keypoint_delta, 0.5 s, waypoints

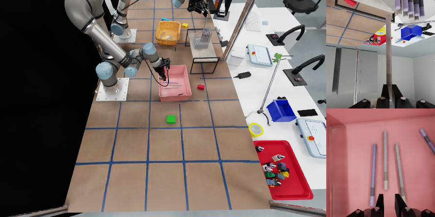R 8 892 784, 34 94 -2, -5 0 -100, 17. L 314 561 1103, 46 34 -82, 87 0 49, 7. Camera 979, -1 87 49, 100 1 0

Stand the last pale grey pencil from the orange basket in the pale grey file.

R520555501499501495500501504 L506590504495500497506500504
